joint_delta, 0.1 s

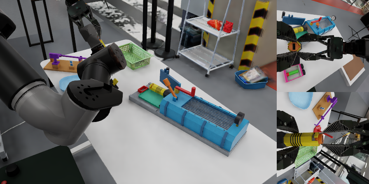R joints -44 -56 66 -125 -26 17 12, 422 39 222, 37 84 -38, 88 -20 43, 33. L joints -70 75 -72 -131 30 18 -42, 400 77 283, 19 -73 -66, -89 16 -43, 24. Camera 63 -853 722, 40 70 -59, 87 -50 0

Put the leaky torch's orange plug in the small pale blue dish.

R500501500500500500500467 L492510505493509502493476
